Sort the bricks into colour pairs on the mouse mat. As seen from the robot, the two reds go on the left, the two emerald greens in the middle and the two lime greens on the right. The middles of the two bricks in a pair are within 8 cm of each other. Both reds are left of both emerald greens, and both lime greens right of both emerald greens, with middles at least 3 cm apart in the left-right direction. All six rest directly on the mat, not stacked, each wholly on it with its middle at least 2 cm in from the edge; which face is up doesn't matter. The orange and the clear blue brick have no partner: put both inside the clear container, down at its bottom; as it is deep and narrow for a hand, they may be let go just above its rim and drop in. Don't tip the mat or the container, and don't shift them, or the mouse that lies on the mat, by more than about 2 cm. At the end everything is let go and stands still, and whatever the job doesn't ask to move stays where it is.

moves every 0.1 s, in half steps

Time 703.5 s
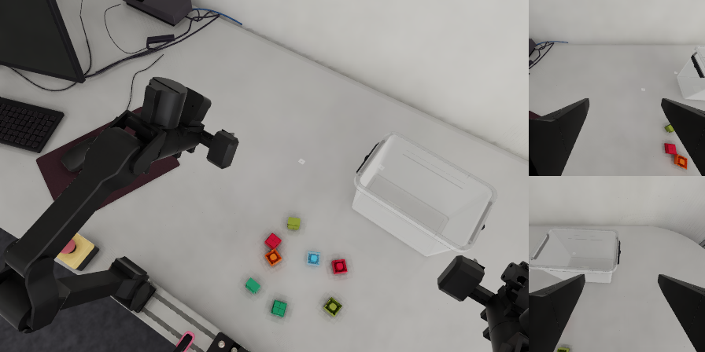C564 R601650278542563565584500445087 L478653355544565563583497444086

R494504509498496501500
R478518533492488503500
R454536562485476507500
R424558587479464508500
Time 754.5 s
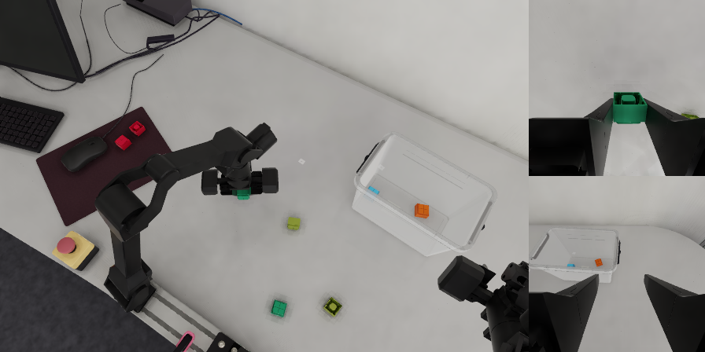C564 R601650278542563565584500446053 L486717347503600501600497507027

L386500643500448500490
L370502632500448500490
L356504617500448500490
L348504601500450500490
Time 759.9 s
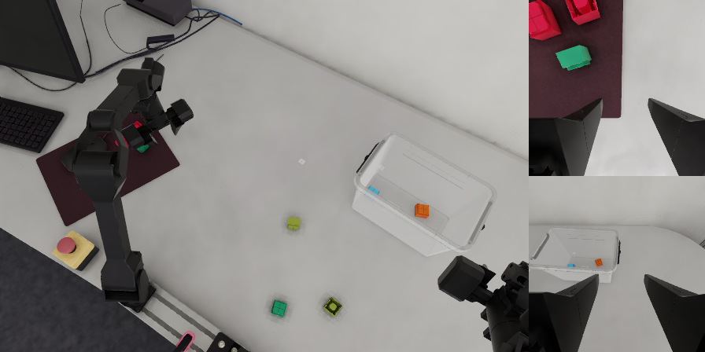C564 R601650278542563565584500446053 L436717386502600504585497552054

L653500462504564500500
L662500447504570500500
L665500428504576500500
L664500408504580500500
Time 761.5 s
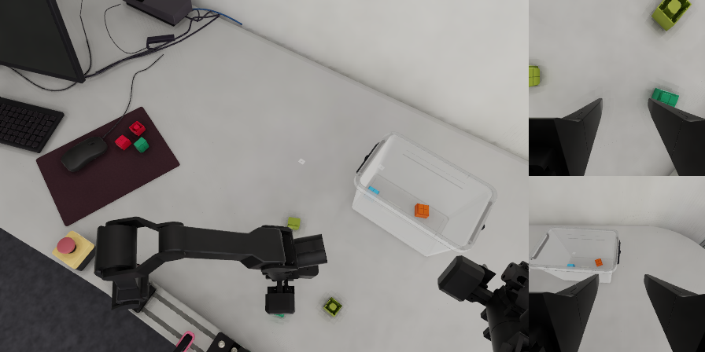C564 R601650278542563565584500446053 L514719287517598497494498400054

L487506407502546496500
L486504429502536496500
L489502448502526499500
L494500471502516499500
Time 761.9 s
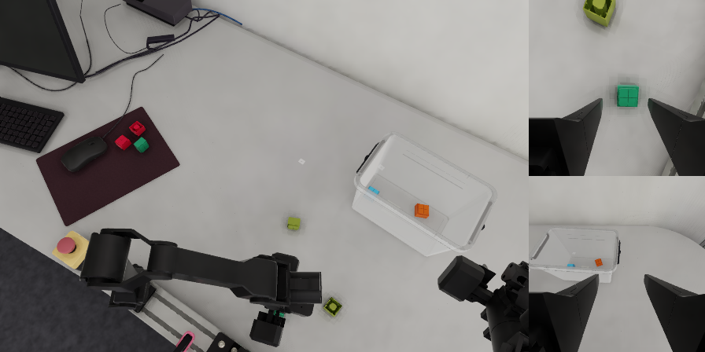C564 R601650278542563565584500446053 L512719274518598494471499404054

L498500489
hold
hold
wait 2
L500512500
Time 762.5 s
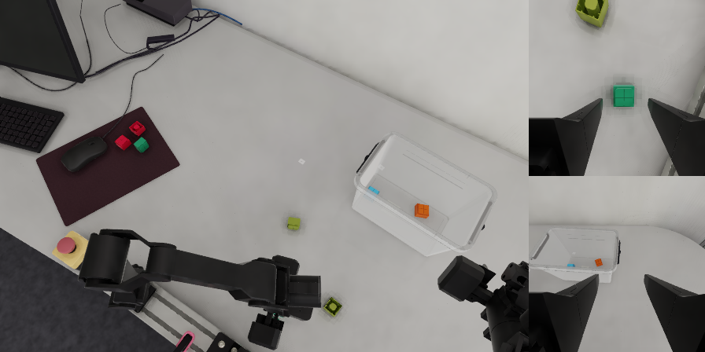C564 R601650278542563565584500446053 L512719273518598494469499405054

L502524499
L502530499
L500532500
L501530497
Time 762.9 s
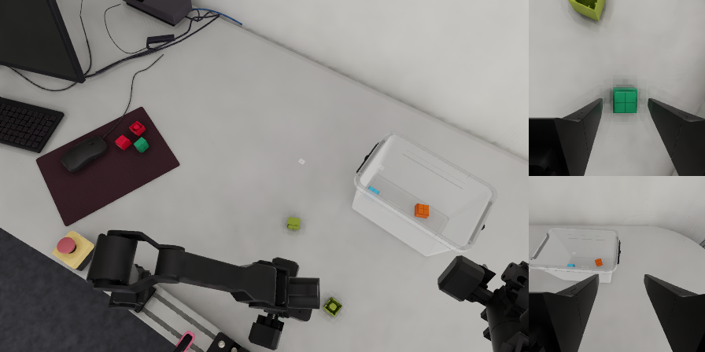C564 R601650278542563565584500446053 L512725273518598494469499405054

L502528499
L502526499
L500520500
L499510498498500501460
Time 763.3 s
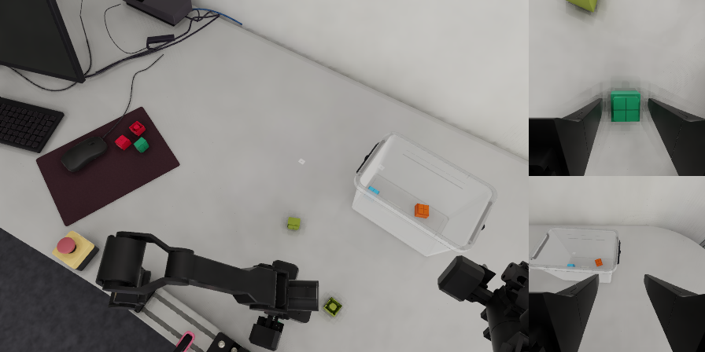C564 R601650278542563565584500446053 L512729273518598493469499405047

L500504500498500501460
L500500500500500500474
L497502499500500500487
L498500501500500500488
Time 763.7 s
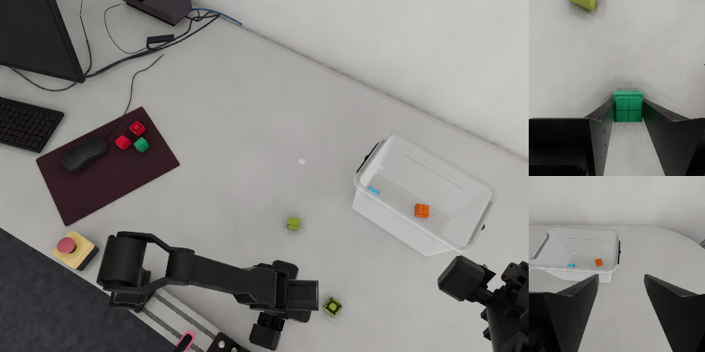C564 R601650278542563565584500446053 L512730273518598493469499405027

L500500500500500500488
L500490500
L500476500
L498468501
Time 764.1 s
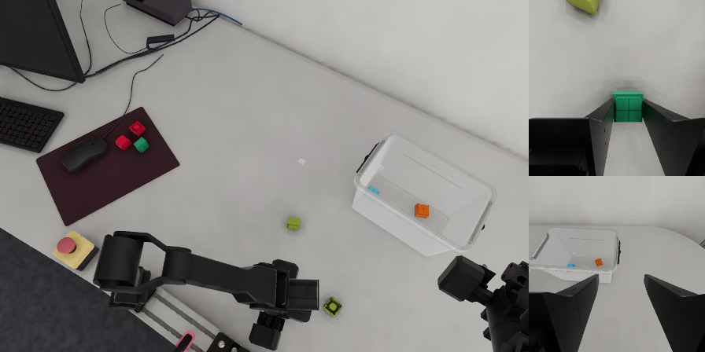C564 R601650278542563565584500446053 L512727273518598493469499405027

L500468500
L500470500
L500468500
L498472501
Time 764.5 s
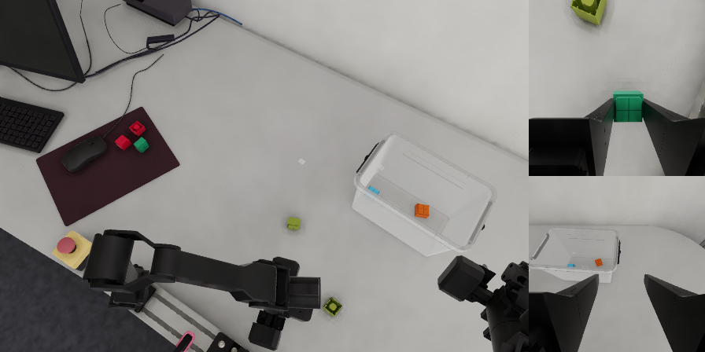C564 R601650278542563565584500446053 L512721273518598493469499405027

L500486500
L500496500
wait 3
L501500506
L504498521500492500490
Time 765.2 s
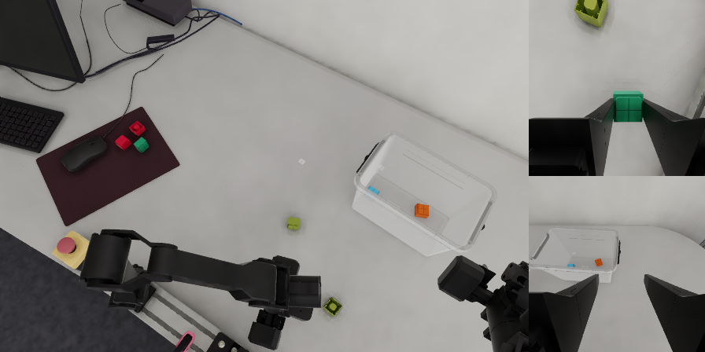C564 R601650278542563565584500446053 L512720274518598493470499405027

L506498541500480500490
L507500561500470500490
L506500581498460501490
L503498599498452501490
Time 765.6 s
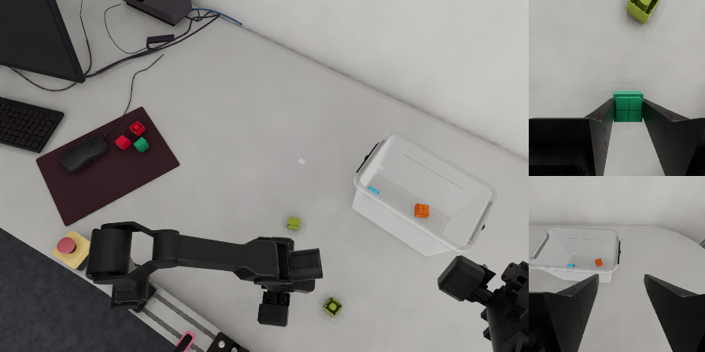C564 R601650278542563565584500446053 L513719287519598497492498400027

L496498615499446503490
L484498630501440502490
L471498643501432502490
L454498651498428501490
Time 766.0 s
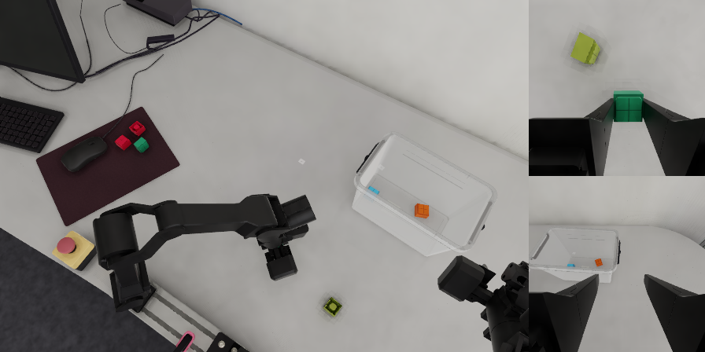C564 R601650278542563565584500446053 L510719313517598505536498407027

L440498655498424501490
L423498656500420500490
L403498652500418500490
L383498645500416500490
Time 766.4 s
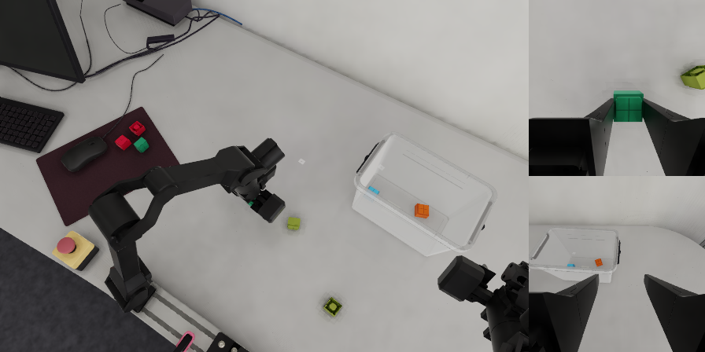C564 R601650278542563565584500446053 L493719344512598513580498440027

L367498634500416500490
L355498623499416498490
L344498606499418498490
L336496588500418500490
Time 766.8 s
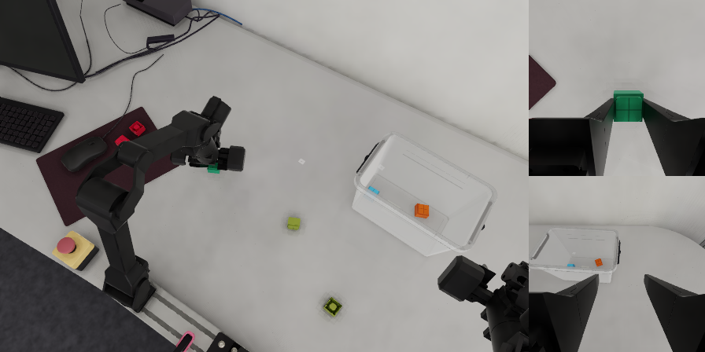C564 R601650278542563565584500446053 L464718368503598517600498494027

L333498568500422500490
L336500550500426500490
L341500535502430499490
L350498520503436501490
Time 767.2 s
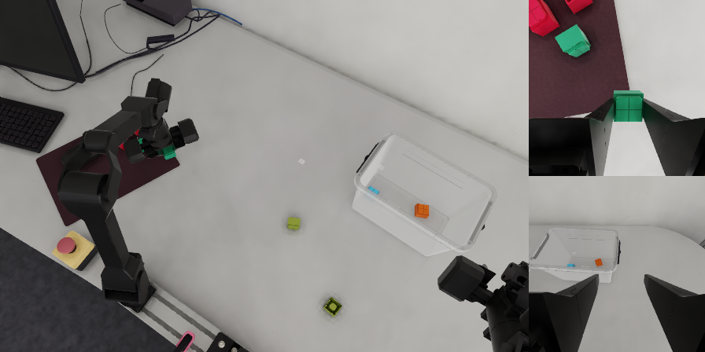C564 R601650278542563565584500446053 L431718377494598517590498544027

L362498508500442500490
L380498499500448500490
L397500493500456500490
L418500492501466502490
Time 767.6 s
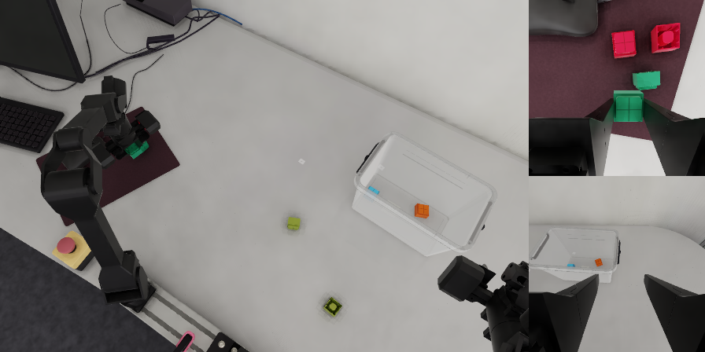C564 R601650278542563565584500446053 L408718377489598514569498572027

L441500492500476500490
L466500495500486500490
L486500497500494500490
hold
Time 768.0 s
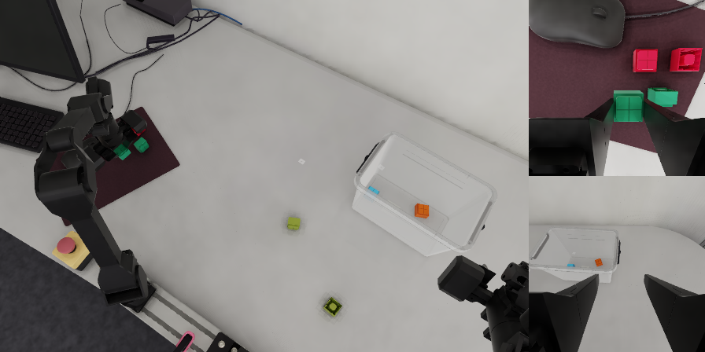C564 R601650278542563565584500446053 L402718376487598513563498578027

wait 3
L500512500
L500524500
L500532500
L500530500
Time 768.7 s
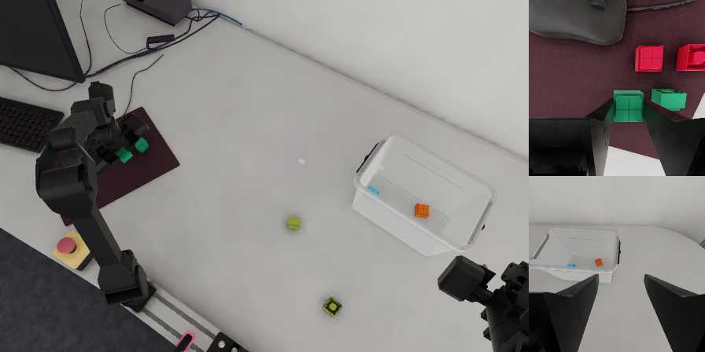C564 R601650278542563565584500446053 L402722376487598513563498578027

L499528503
L499528503
L500528500
L500520500
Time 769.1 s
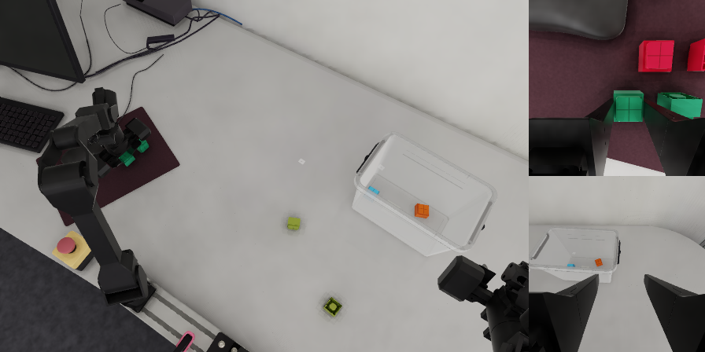C564 R601650278542563565584500446053 L402728376487598513563498578027

L500510500500500500522
L500504500500500500522
L500498500500500500516
hold
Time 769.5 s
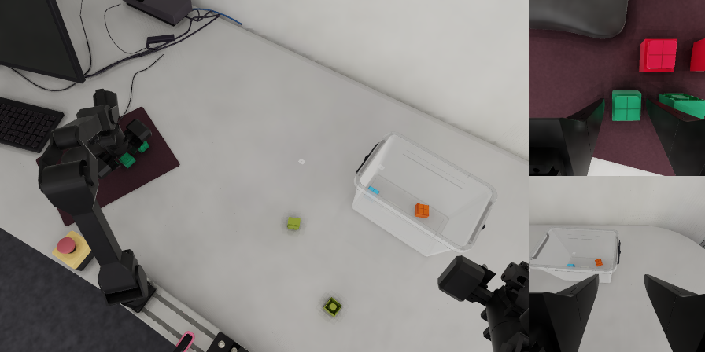C564 R601650278542563565584500446053 L402729376487598513563498578049

L501486502
L500474500
L500478500
L500478500500500500506
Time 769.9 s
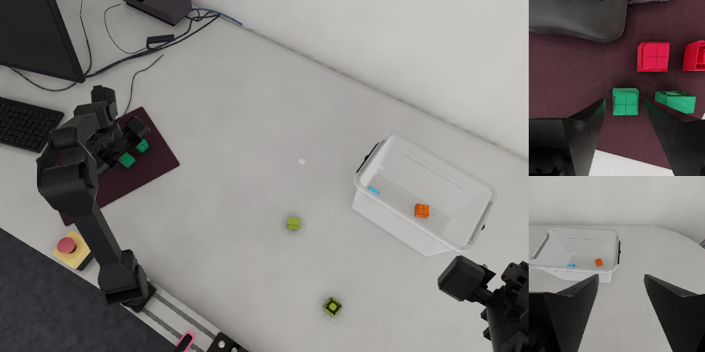C564 R601650278542563565584500446053 L402725376487598513563498578049

L500474500500500500506
L500468500
L500468500
L500472500
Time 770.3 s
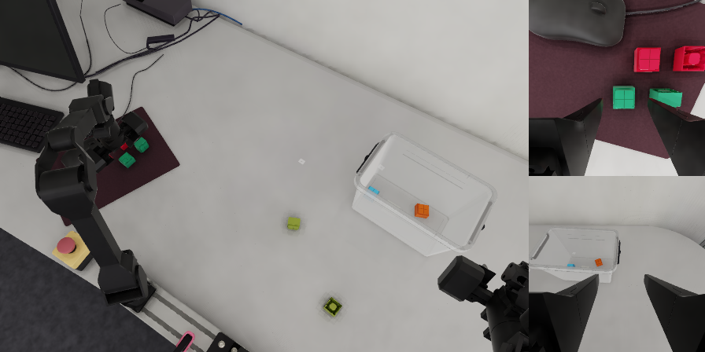C564 R601650278542563565584500446053 L402719376487598513563498578053

L500484500
L500494500
hold
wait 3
L507500503
